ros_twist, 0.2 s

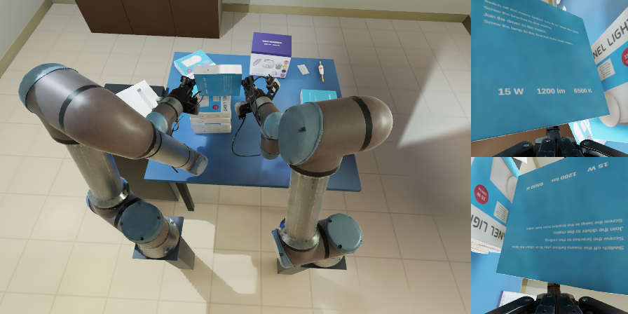R 564 14 262, 90 36 -26, 22 14 97, 0. L 551 217 261, 93 -25 -26, -24 11 -97, 0. Camera -189 28 986, 49 1 -87, 5 -100 2

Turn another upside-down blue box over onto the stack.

right_twist: {linear: {x: 0.032, y: 0.028, z: -0.010}, angular: {x: -0.02, y: -0.41, z: 0.03}}
right_gripper: {position: 0.000}
left_twist: {linear: {x: 0.032, y: 0.025, z: -0.006}, angular: {x: 0.08, y: -0.38, z: 0.01}}
left_gripper: {position: 0.000}
